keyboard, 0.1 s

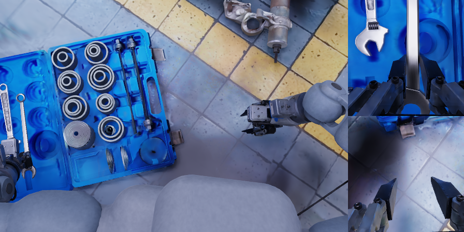R 204 1222 174, -49 87 -4, -6 1 100, 45. L -458 1314 94, -5 93 37, 99 -1 16, 16. Camera 1442, 0 99 16, 100 0 0

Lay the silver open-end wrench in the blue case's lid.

L> a4 f18 x16
